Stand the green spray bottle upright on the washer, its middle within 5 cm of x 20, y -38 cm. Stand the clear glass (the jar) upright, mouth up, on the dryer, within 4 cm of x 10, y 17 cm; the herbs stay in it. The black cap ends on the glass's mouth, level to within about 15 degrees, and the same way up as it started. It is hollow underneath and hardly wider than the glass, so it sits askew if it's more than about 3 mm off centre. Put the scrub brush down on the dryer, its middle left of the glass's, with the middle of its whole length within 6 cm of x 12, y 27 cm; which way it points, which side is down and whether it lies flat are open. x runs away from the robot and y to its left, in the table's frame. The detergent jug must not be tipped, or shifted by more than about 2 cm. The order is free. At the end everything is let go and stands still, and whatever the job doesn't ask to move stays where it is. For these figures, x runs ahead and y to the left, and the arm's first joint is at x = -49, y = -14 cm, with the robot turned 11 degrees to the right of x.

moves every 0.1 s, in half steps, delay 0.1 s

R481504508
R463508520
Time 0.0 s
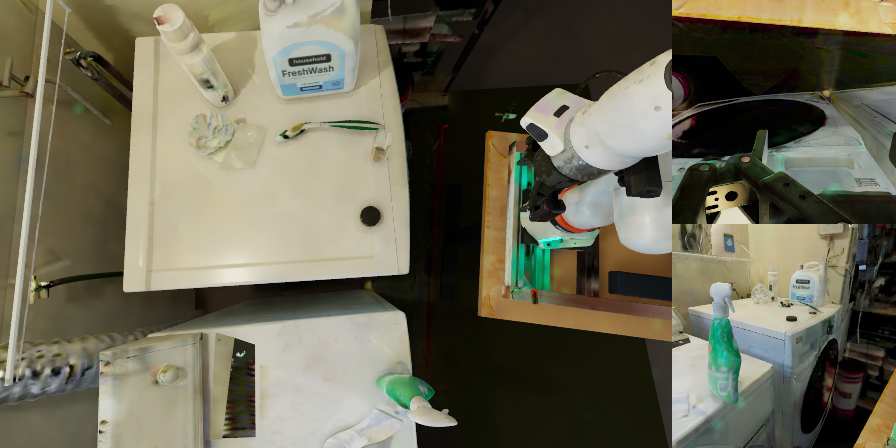C580 R587645294511599499493500400088e698582289

R424514538503498502500
R392518557505496504500
R359516574508494503500
R336516585509490504500
R322514591511488506500
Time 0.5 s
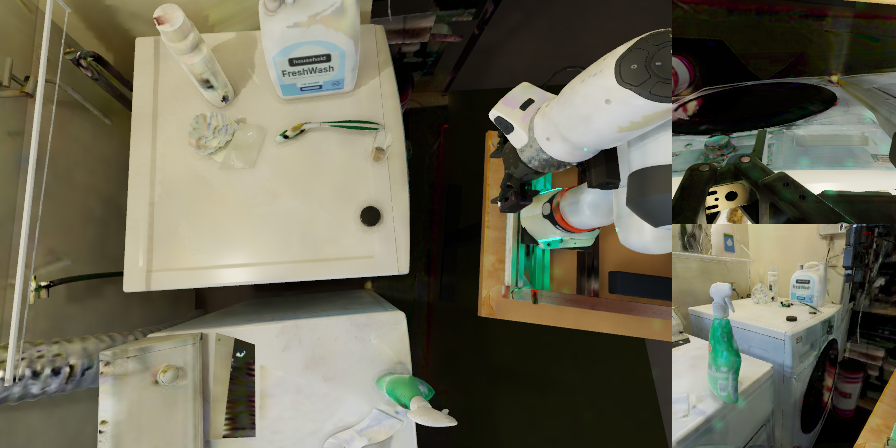C580 R571649301506600503494503400088e686576290

R314514595512486507500
R314516598514486508500
R314516601514486508500
R317520600516486509500
R317520600516486509500
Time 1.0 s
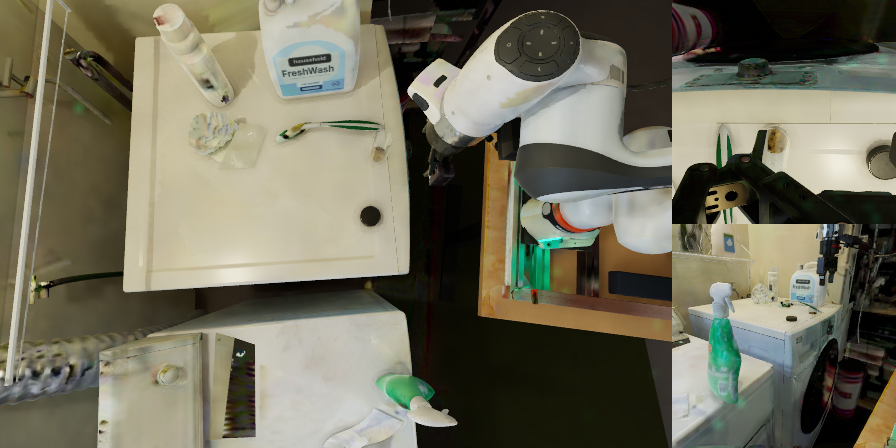C580 R539653317499599511501511401088e658570293

R317522600516486509500
R317524600513486510500
R328528599511488508500
R341534596510490507500
R374540581508492503500
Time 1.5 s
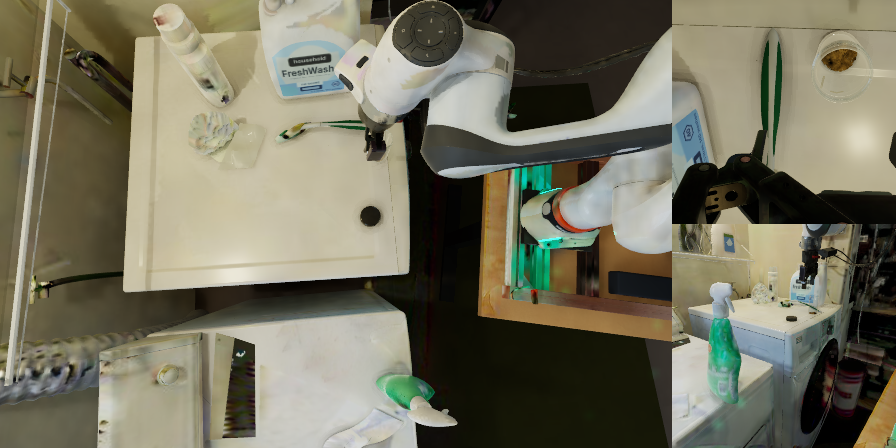C580 R510659333491598518505518402088e633572298

R402544564506492502500
R435538546504494501500
R458530533504494501500
R475514524504496501500
R484500518503496502500
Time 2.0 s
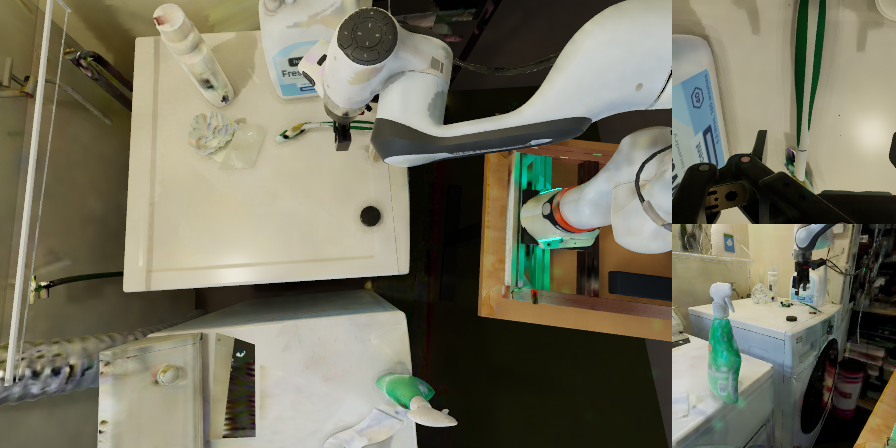C580 R499669340491598519507519402088e620577301

R489490514
R492488514
R492488514
R495490514
R496492512
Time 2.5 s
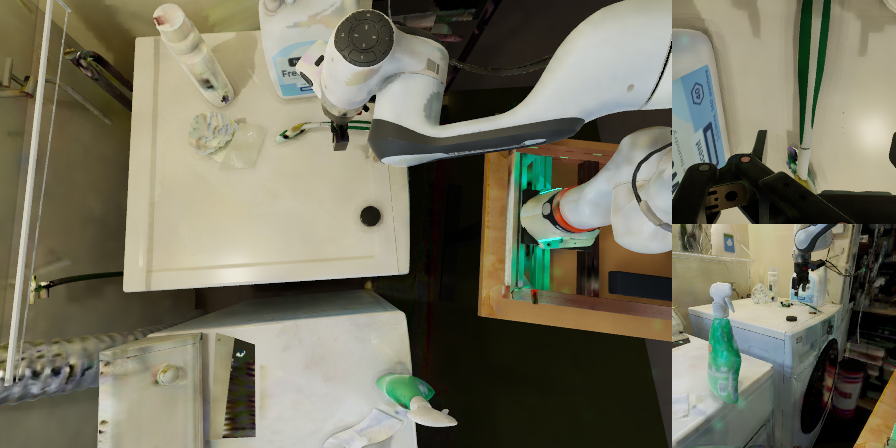C580 R498668341490598519507520402088e619578302

R497494508
R499498504
hold
hold
hold
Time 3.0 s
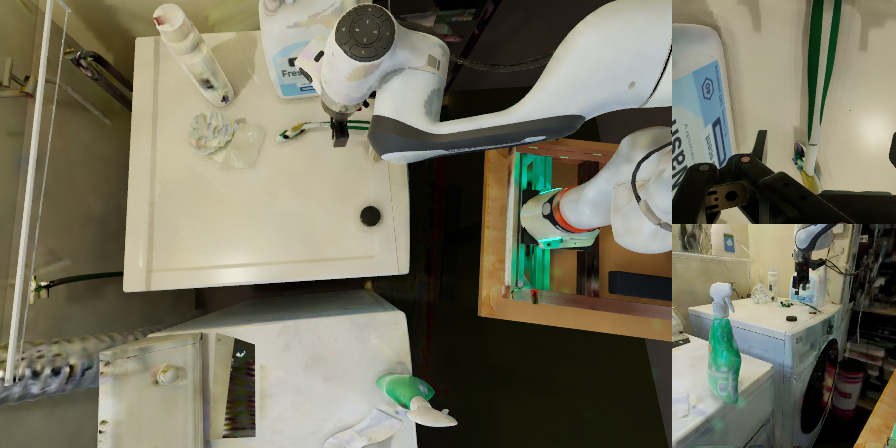C580 R497667342489597520508521403088e618578302

R496522505500502500483
R492542511500506500483
R490564517500508500471
R488578519500510500482
R491576516500510500477
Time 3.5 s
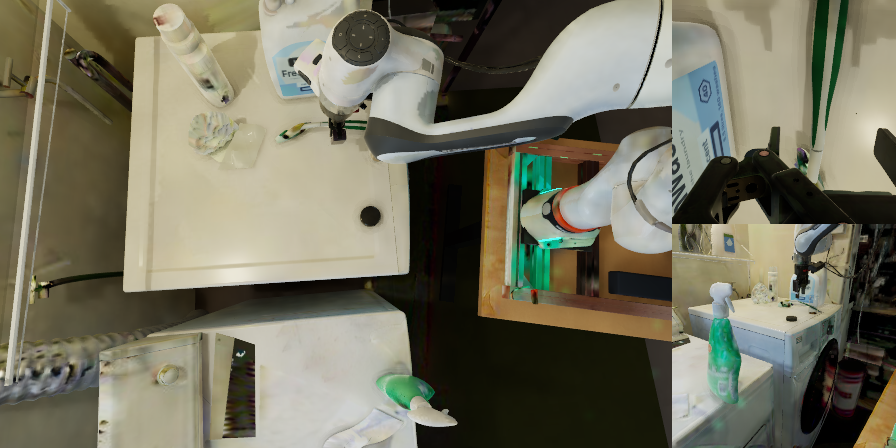C580 R496672343490597520508521403067e617579302

R494568511500508500484
R499544504500508500460
R502522501500506500460
R504508498500506503460
R502500497500506503466
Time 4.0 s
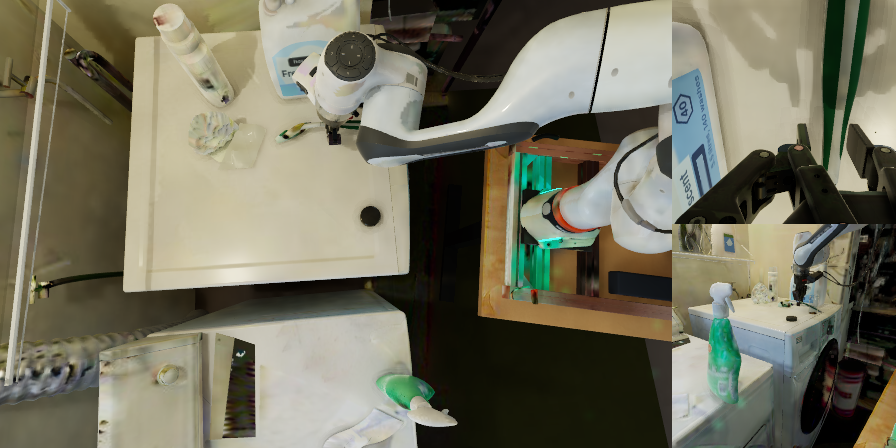C580 R495682346491597520507521402024e612582304

R505500496500506503476
R507500498500508500486
R508500496500506500490
R506500495500504500490
R506480495500502500490
